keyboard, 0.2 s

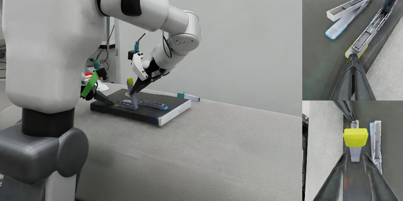R -51 339 1177, -54 72 44, 59 -5 81, 26. L -128 400 1229, 85 52 1, 1 0 -100, 0. Camera 424, 0 30 95, 100 0 0

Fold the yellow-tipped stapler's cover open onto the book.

R> d7 r16 s4 q1 l2 L> f1
